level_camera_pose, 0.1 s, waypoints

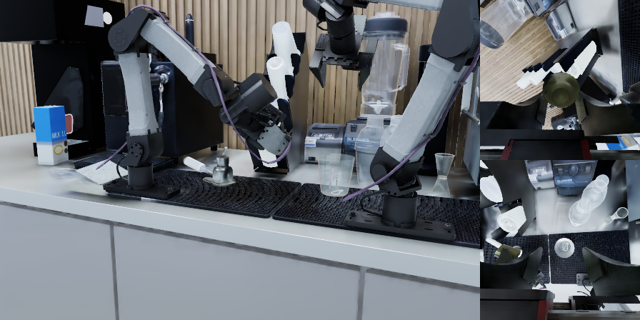R 248 18 1015, 29 63 73, 90 9 -43, 86. L 57 117 1079, 53 27 80, -52 85 6, 53. Camera 306, 0 21 98, 100 0 0
R562505504529563573590509457086 L514529520553527580448585506053

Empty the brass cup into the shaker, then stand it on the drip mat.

R562505504529562573590509457087 L504528524554526580464593494012
